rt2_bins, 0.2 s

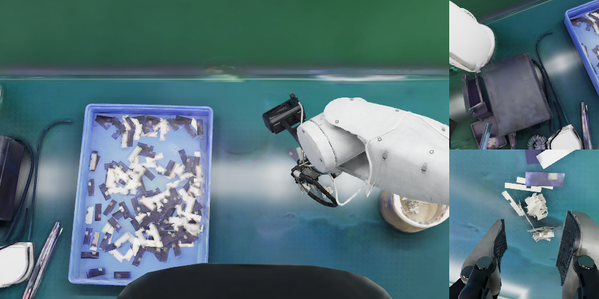R 386 -166 47, 0 0 -100, 50 -86 1, 44. L 354 449 293, 76 -31 -57, -37 -93 2, 120. Camera 181 0 984, 26 0 -97, 0 -100 0

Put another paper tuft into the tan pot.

0 128 128 128 128 128 128 161 128 128 128 128 128 128 0
